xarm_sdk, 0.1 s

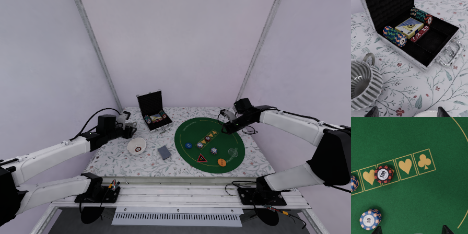R 317 -307 143, 41 22 -89, 46 -89 -1, 59. L 315 295 154, 79 -28 -54, -33 -94 0, 57. Camera -162 2 651, 77 2 -64, 1 -100 -1
right.set_servo_cartesian([317.2, -306.7, 143.0, -179.5, -27.5, 27.3])
right.set_gripper_position(533)
left.set_servo_cartesian([314.8, 295.1, 154.3, -179.8, -57.1, -19.4])
left.set_gripper_position(515)

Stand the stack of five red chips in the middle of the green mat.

right.set_servo_cartesian([318.9, -309.2, 148.8, -180.0, -28.4, 25.9])
right.set_gripper_position(542)
left.set_servo_cartesian([314.8, 295.1, 154.2, -179.8, -57.1, -19.4])
left.set_gripper_position(517)
